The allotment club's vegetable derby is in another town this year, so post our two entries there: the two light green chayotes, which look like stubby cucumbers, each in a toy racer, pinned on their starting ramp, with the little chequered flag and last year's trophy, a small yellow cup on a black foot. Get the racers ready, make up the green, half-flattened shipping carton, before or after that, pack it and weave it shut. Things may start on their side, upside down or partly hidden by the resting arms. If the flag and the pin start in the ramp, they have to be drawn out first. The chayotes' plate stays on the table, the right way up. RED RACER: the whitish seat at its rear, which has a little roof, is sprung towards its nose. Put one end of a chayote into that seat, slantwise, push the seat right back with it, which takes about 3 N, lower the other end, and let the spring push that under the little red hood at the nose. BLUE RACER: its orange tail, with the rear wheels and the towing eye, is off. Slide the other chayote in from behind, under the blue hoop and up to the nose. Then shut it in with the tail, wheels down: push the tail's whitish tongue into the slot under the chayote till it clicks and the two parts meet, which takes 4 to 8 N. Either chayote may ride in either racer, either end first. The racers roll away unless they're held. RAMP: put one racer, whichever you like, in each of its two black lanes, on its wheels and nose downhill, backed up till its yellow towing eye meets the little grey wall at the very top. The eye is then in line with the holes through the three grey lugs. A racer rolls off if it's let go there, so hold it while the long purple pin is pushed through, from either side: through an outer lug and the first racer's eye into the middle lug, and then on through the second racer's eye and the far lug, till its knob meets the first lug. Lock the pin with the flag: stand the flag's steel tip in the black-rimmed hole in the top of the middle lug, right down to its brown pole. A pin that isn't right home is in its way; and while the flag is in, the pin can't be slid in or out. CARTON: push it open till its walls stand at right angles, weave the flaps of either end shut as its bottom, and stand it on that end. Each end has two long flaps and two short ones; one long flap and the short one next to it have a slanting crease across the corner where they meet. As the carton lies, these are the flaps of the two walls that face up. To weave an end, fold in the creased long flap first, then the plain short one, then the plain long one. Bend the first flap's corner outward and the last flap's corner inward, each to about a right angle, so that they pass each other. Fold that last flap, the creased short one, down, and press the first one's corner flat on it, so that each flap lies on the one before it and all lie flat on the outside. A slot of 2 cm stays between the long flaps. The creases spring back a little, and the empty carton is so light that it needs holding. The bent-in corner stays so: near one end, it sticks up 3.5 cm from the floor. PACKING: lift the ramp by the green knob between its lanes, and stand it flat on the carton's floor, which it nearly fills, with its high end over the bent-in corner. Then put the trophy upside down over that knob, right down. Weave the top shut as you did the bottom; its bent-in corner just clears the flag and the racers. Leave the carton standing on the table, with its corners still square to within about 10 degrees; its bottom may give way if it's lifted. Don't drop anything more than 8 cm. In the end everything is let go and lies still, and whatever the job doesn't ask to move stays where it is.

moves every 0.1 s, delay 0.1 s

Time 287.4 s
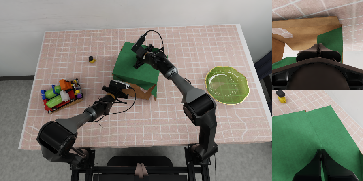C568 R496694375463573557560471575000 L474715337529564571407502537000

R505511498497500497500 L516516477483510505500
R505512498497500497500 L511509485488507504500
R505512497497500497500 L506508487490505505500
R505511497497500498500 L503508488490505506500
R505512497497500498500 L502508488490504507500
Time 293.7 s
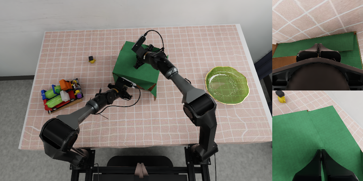C568 R497694375463573558560471575000 L480716334534578553415502552000

R504512497497500497500 L501436485520501489500
R504511497497500498500 L501431485520499490500
R504511496497500498500 L498455490514498494500
R504511497497500497500 L496479495507498497500
R504512497497500498500 L495495498
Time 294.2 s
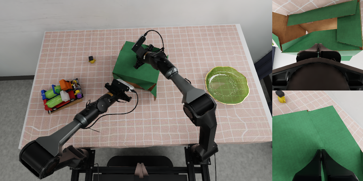C568 R497694375463573558560471575000 L483694329544560567416501554000

R504511497497500498500 L495500499
R504511497497500498500 L495499499
R504512496497500497500 L495499499
R504512497497500497500 L496499499
R504511497497500498500 L496499499
R504511497497500498500 L496499499
R504511496497500497500 L495499499
R504512496497500498500 L495499499
R504511497497500498500 L496499500
